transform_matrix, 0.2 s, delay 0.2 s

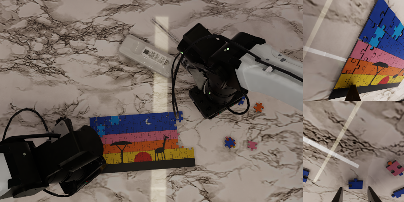R 273 -145 21, 0 0 -100, 54 -84 0, 33. L 143 88 17, 20 -43 -88, 52 -71 47, 0. Camera -2 -4 859, 32 -1 -95, 2 -100 2
right matrix: 0.843 0.537 -0.001 0.273 0.537 -0.843 0.001 -0.145 0.000 -0.001 -1.000 0.021; gripper: 0.033
left matrix: 0.829 0.523 0.196 0.143 0.552 -0.713 -0.433 0.088 -0.087 0.467 -0.880 0.017; gripper: 0.000

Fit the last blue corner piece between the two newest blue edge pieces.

right matrix: 0.841 0.541 0.002 0.273 0.541 -0.841 0.002 -0.146 0.003 -0.001 -1.000 0.015
left matrix: 0.828 0.531 0.180 0.141 0.554 -0.726 -0.408 0.094 -0.086 0.438 -0.895 0.011
